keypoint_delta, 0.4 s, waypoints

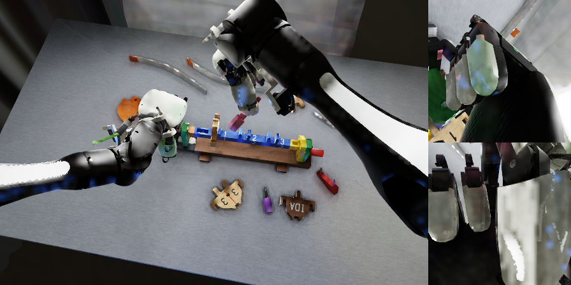R 66 561 315, -11 85 -52, 6 -52 -85, 5, tips 39 88 65, 42 60 72, 24 77 -1, 40 74 -13, 55 71 -26. L -98 734 335, 29 95 -7, 18 2 98, 46, tips 18 -107 85, 21 -38 91, 15 -74 14, 32 -73 3, 49 -72 -7. Camera 750, 0 92 40, 100 0 0

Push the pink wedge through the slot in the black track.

R500500500500497496499502504t500500500i500500500r500500500 L498500503500499510500500494t500500500i500500500r500500500
